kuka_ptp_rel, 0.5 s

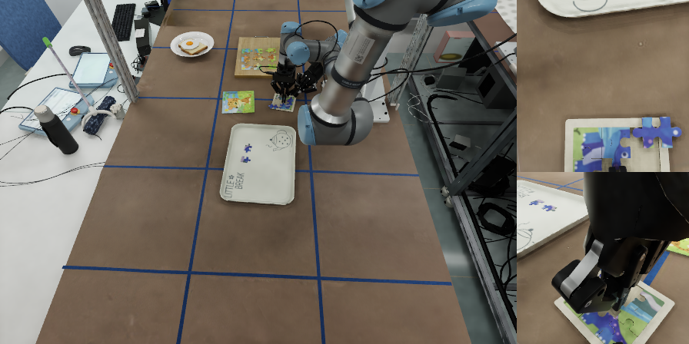R joints -5 -66 89 -36 46 46, 247 -23 18, 64 42 -64, 55 -84 0, 0. L joints -15 -140 -85 -81 -96 -158, 302 12 18, 4 17 -98, 98 -20 0, 6. Camera 375 1115 984, 3 -59 -81, -100 -3 -1

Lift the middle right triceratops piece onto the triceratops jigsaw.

R: GRIP(0.2)
L: PTP_REL {A1 -0.12, A2 -0.07, A3 -1.01, A4 1.08, A5 -0.07, A6 0.10}
L: GRIP(0.4)
